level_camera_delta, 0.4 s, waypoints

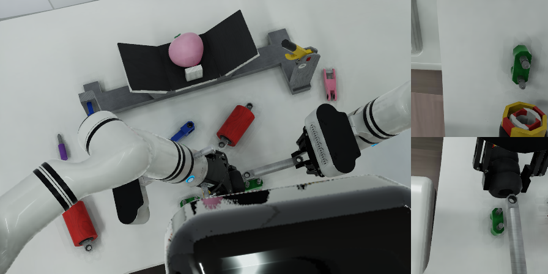R 167 851 298, -39 92 3, -29 -15 95, 14. L 47 855 256, 50 86 10, -28 5 96, 42. Camera 922, 0 93 37, 100 0 0

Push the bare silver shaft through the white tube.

R501503494498501500486 L500500500500500500458
